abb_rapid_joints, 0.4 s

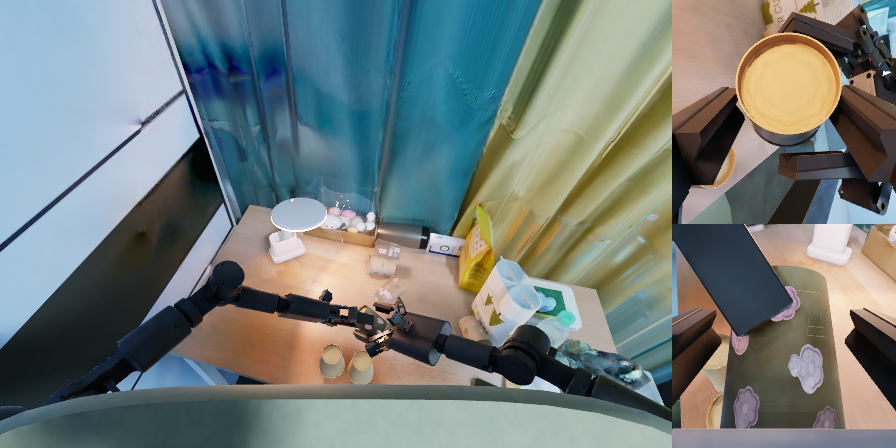R joints -76 59 36 -92 47 19 -19, 467 -78 190, 50 68 -54, 80 -59 0, 76. L joints -106 -101 123 -61 -66 54 11, 461 -69 194, 1 -90 -43, -29 -41 86, 55. Torso joints 333. Base. Camera 119 1 935, 66 -1 -75, 0 -100 1
T_ROB_R: MoveAbsJ [-76.4,58.8,35.9,-92.0,46.8,19.3,-19.3], vmax, fine, tool0;
T_ROB_R: g_MoveTo 76.1;
T_ROB_L: MoveAbsJ [-105.7,-100.7,123.1,-60.9,-65.9,54.0,11.3], vmax, fine, tool0;
T_ROB_L: g_MoveTo 55.5;
Set_torso [332.6];
Set_base [0.0,0.0,0.0];

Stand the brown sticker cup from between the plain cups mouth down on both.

T_ROB_R: MoveAbsJ [-79.2,54.6,38.5,-98.6,45.2,21.3,-16.6], vmax, fine, tool0;
T_ROB_R: g_MoveTo 77.4;
T_ROB_L: MoveAbsJ [-105.7,-100.7,123.9,-61.7,-65.0,53.9,11.2], vmax, fine, tool0;
T_ROB_L: g_MoveTo 54.2;
